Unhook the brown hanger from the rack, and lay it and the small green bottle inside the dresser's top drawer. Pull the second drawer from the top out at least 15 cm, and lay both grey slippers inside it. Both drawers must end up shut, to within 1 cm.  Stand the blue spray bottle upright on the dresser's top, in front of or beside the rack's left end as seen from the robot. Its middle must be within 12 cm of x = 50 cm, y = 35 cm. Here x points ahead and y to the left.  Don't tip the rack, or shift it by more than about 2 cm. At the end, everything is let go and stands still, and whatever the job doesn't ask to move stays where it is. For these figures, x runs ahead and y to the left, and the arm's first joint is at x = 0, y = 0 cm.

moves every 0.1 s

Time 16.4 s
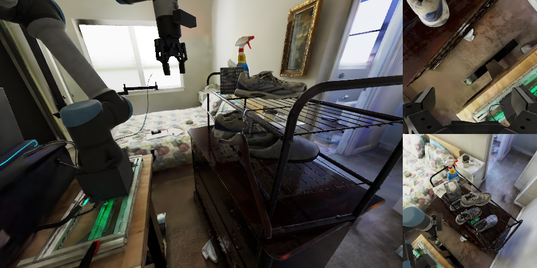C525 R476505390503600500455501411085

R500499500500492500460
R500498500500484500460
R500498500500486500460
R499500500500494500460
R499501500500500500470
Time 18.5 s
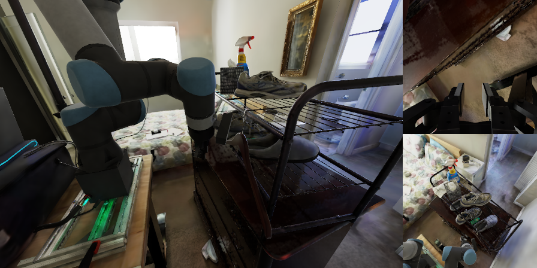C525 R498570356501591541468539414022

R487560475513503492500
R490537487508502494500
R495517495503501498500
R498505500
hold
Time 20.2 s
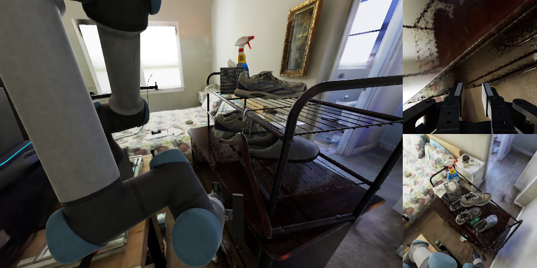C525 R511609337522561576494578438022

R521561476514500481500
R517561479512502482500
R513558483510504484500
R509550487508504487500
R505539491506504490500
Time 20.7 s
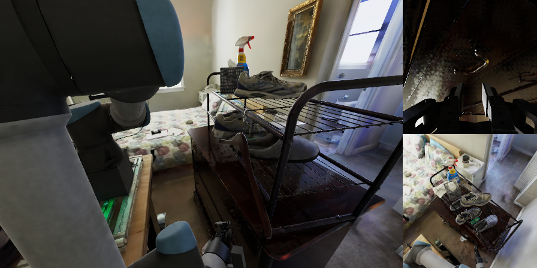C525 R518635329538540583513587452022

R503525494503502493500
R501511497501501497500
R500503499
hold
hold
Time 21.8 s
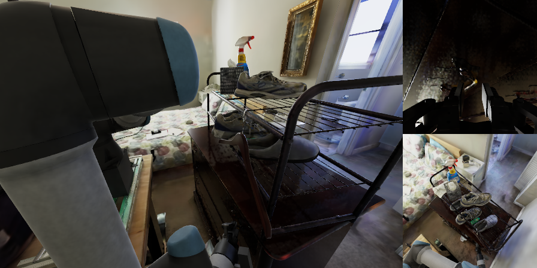C525 R525639332541537583516587454022

hold
hold
hold
R501500501500500500488
R501500500500500500488
R500500500500500500488
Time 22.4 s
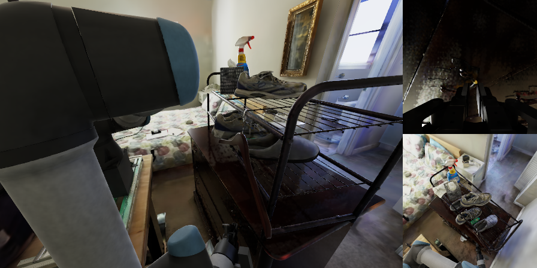C525 R525639332541537583516587454010

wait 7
R500501500
R501502499
R501503499
R501503498
R495502497500500502500
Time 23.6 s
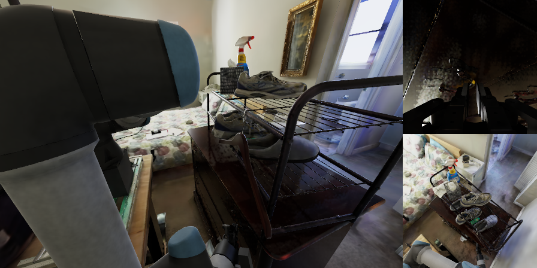C525 R525639332541537583516587454010

R489501495499500504500
R484501494498500505500
R483501493498500505500
R483501493498500505500
R483500493497500506500
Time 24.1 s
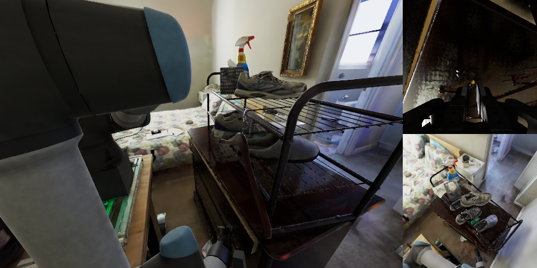C525 R519639330539541583510587452010

R483500493497500506500
R484501493497499505500
R484501493498499505500
R484500493498499505500
R482500493498500506500
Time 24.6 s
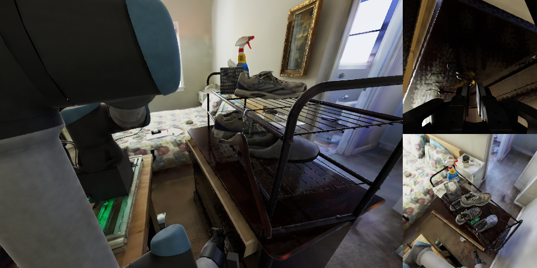C525 R512639327535546582503586450010

R483500493497500506500
R483500493497500506500
R483500493497499506500
R482500493497499506500
R484500493497500505500
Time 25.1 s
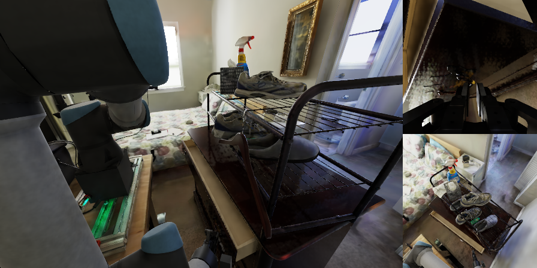C525 R505639325530552580495585447010

R484500493498500505500
R484499493498500505500
R483499493498499506500
R483499493497500506500
R483499493497500506500
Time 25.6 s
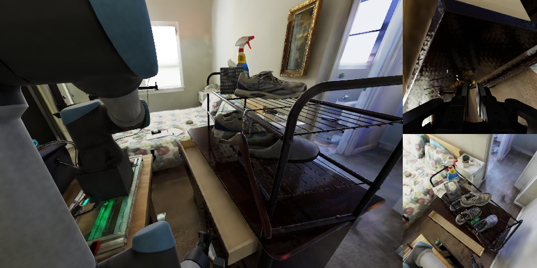C525 R498638322526556578488582445010

R483499493497500505500
R483499493498499505500
R485499494498500505500
R485499494498500505500
R485498493497500505500
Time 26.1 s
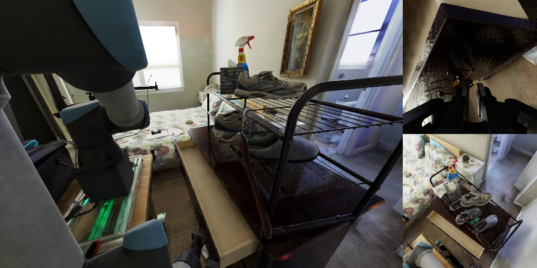C525 R491638320522561577482580442010

R484498493498500506500
R483498493497500506500
R483498493498500506500
R483498493497500506500
R484498493498500506500
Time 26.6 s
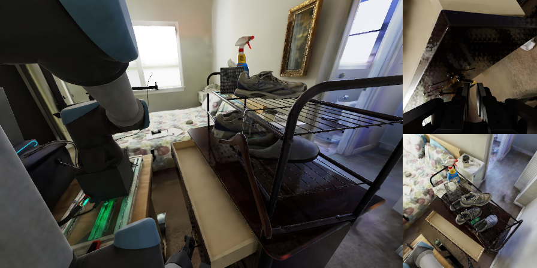C525 R484638317516565575475576440010

R486498494498500505500
R486498494498500505500
R485497493498500505500
R484497493498500505500
R484497493498500505500
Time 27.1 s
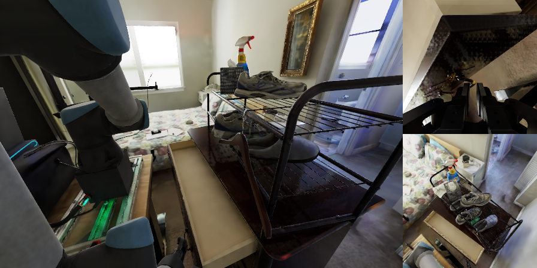C525 R477637315511567573469572438010

R484498493497500506500
R484498493497500506500
R484497493497500506500
R486497494498500504500
R488498494
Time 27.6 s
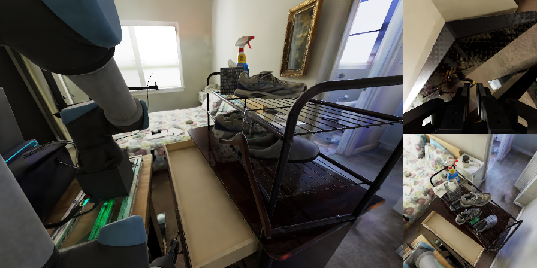C525 R470637313505570571464567436010

R489499495
R490498495
R490498495
R494498496500500500513
R497499497500500500513
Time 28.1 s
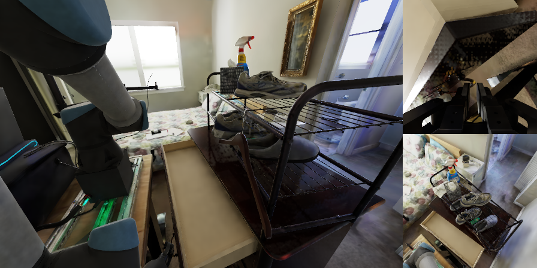C525 R467637311505570571464567436016

R500498498499500500512
R500499498
R494487499496499498527
R488475500493499496527
R486470503488498493526
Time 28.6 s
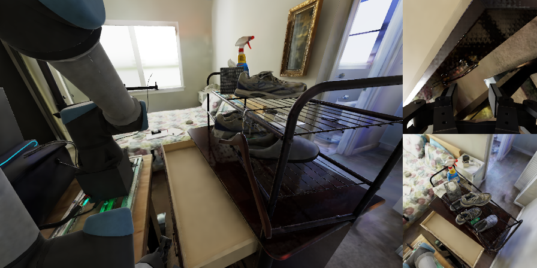C525 R465633312506573568466566433036

R488475505486498491513
R490478506484498490500
R490477506484498489500
R491477506484498489500
R491477506484497489500
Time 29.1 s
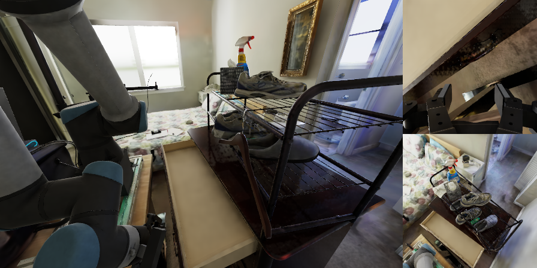C525 R459622315516585550478552418049

R491477506484498490500
R490476506484498490500
R494485504490499494500
R498493501496499497500
hold
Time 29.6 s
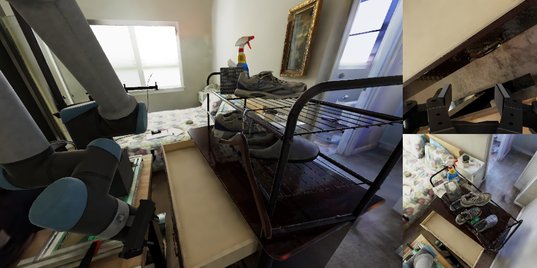C525 R456615317526590535486539409049

hold
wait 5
R501500498
R504500495497500498500
R510500491495499496500
R516500487492498494500
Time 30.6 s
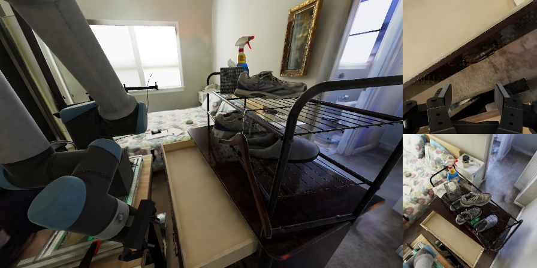C525 R458614314529591530488535407049

R521500484490497493500
R525498481488497491500
R530496480486496489500
R534493479485495488500
R538489479483493487500
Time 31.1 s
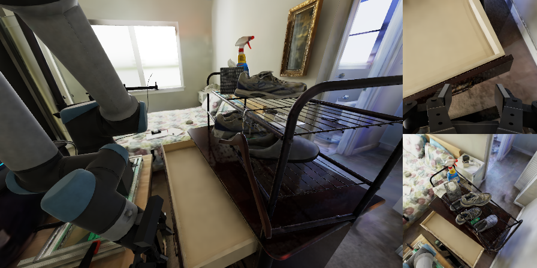C525 R470613306540590515496518402049

R540485481482492485500
R542480484480491484500
R543477489480490483500
R544472495479489483500
R543469501479488483500
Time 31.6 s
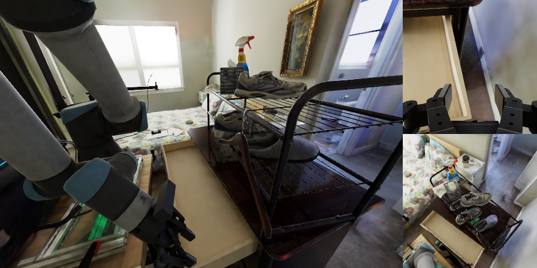C525 R491601298564576493512481403049

R541466507479487483500
R539465513480486482500
R536464520480486482500
R532464526480486483500
R527465531480486484500
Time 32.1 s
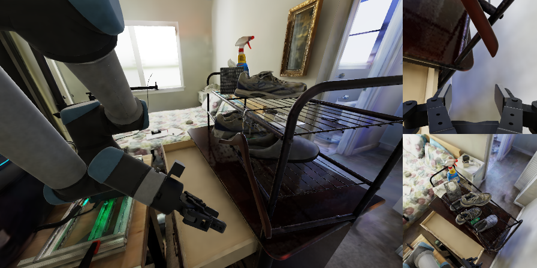C525 R507583306585551488521446419049

R523467534481486485500
R519469537482486486500
R515473538484487488500
R511477538486488489500
R507481535487489490500
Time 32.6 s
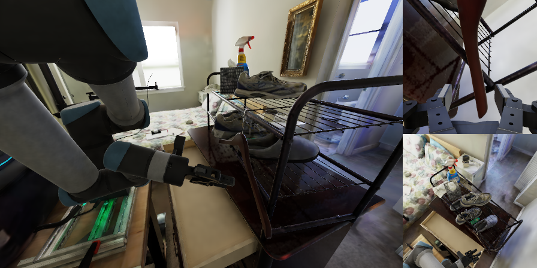C525 R515569322595529495521422441049

R505485532489490492500
R503489526491492494500
R502493520494494495500
R500497513496497497500
R500500507
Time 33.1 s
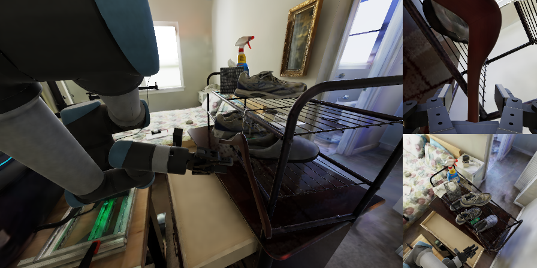C525 R516564331598520502519414453049

R500501503
R500502501
R500502501
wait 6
R506501499
R512502498
R516502498
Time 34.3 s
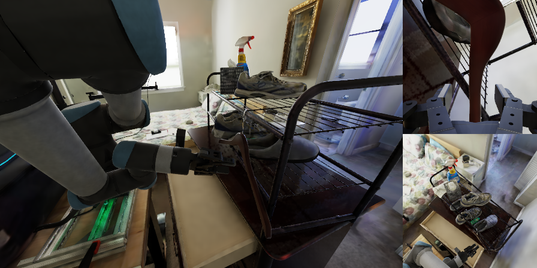C525 R518566332598521502520414453049

R516502497
R516501497500499500500
R517501497
R515500498
R515500498
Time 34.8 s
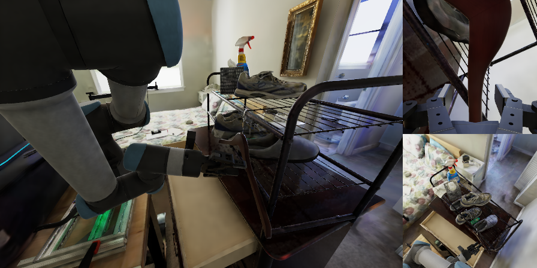C525 R525567331598521503520414453049

R515500499
R511499499
R510499499
R512500499
R510499499499500499460
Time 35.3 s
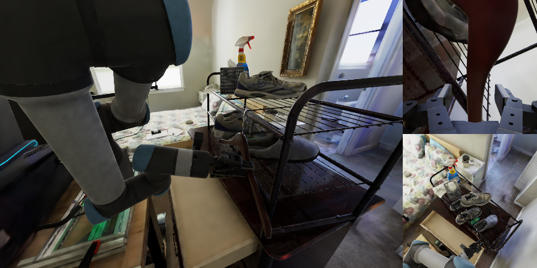C525 R531568331598521503520414453048

R505498499499500499460
R500497499500500499460
R501498499500500500468
R500498499500500500475
R500499499499500500475
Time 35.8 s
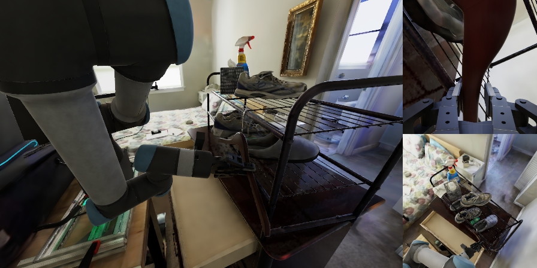C525 R531568331598521503520414453025

R500499500500500500475
hold
hold
hold
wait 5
R500491488496500500490
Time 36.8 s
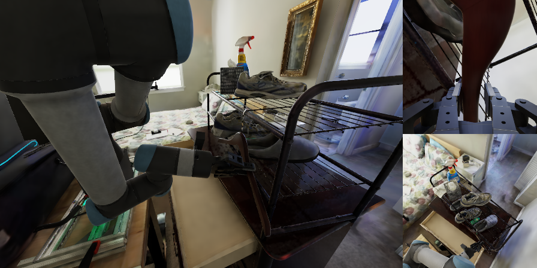C525 R531567330598521503520414453025

R501483477492500500490
R501477469489500500490
R501477469490500500490
R501477468490500500490
R502477468489500499490
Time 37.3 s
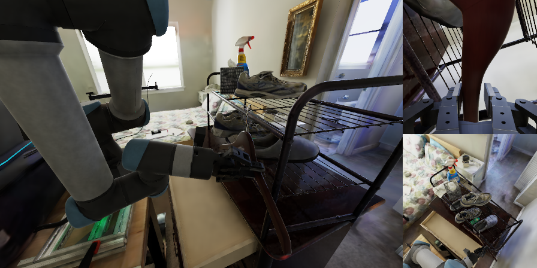C525 R532558317598522500520408467025

R492475469492500499490
R481473470495500500490
R472473476497500502490
R471475481496501504490
R473479493493502508490
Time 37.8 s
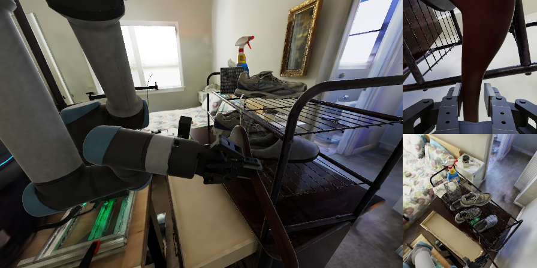C525 R523547306597525497523406474025

R475482500490503512490
R476484507487504515490
R476485507487505516490
R476485508487505516490
R477485508487504516490
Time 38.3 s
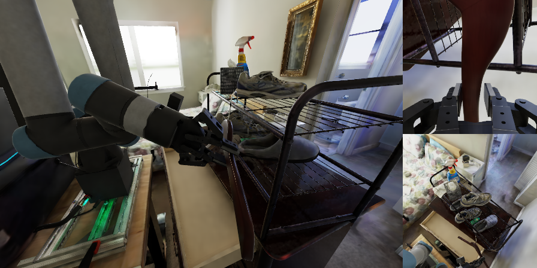C525 R511540309588545484544411490025

R477484509487504516490
R478484509487504516490
R477484509488504515490
R477485509488504516490
R485491506492502510490
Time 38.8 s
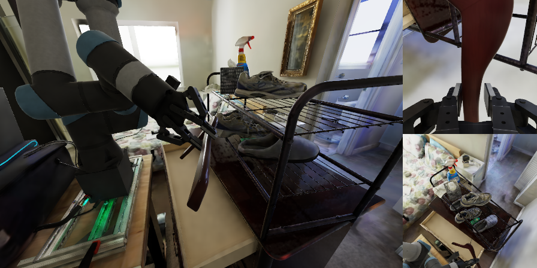C525 R502533313574560470563422501025

R495496503496501504490
hold
hold
hold
hold
R501507500502500502490
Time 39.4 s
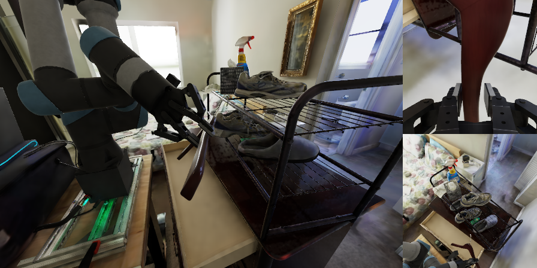C525 R500533313572562467566425503025

R502525502507502507490
R502551506513504514490
R500577513517507522490
R494596522518508530490
R485607532516507536490
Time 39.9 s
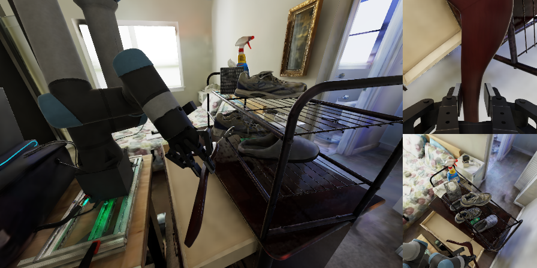C525 R499563320545586478585451483025

R473609539512506541490
R462604542506504543490
R455592540501501543490
R453577534496498539490
R457559527494496533490
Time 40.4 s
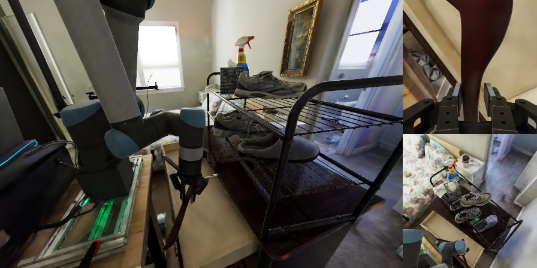C525 R480606337482597482597514478025

R465541519493495525490
R478524511495496515490
R491510504497498506490
R499503500
hold
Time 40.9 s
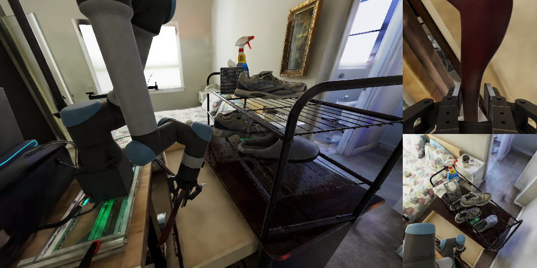C525 R473614341466591475593530481025

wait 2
R506503501
R510507503
R513510504
R512510504
R512510505
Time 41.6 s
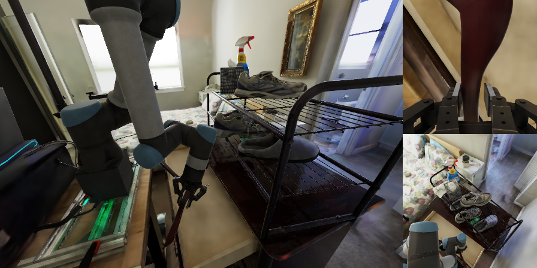C525 R477617342466591475594529480025

R512510505
R513511505
R511509504501500499490
R512508505
R513507506501500498490
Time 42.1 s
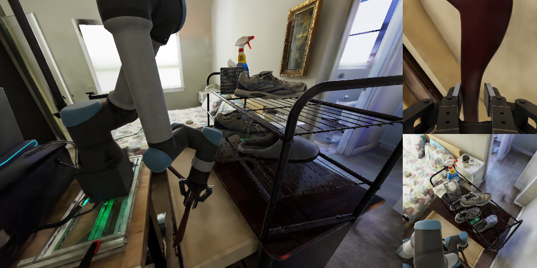C525 R483621344467591476594528481025

R515508506
R514508506501500498490
R514507505501500498490
R514507506
R514507506501500498490
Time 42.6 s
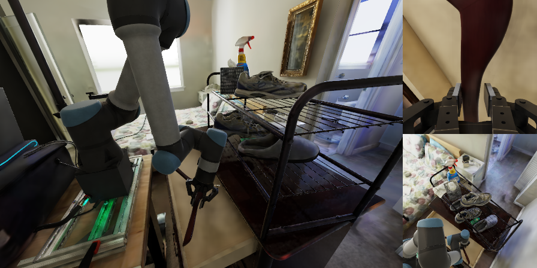C525 R489624346470592477595526481025

R512507505
R509510504501500497490
R508513503501500496490
R505511502501500497490
R503511502501500498490
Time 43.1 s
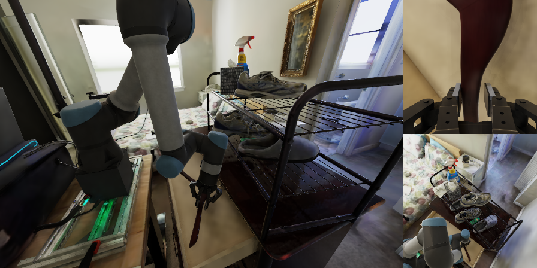C525 R493628348474594478596522481025

R502512501501500497490
R502516502502500496490
R502516501502500496490
R502516501502500497490
R502516501501500496490
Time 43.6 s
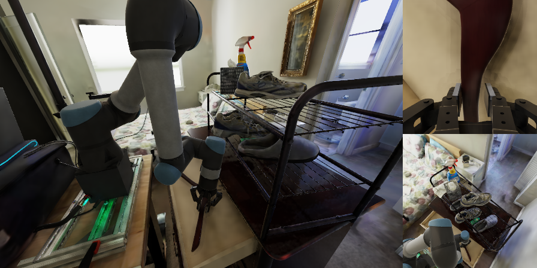C525 R494635348480596480597517482025

R501510501501500498518
R500505500501500499518
R499501500501500500518
R500500500500500500511
hold
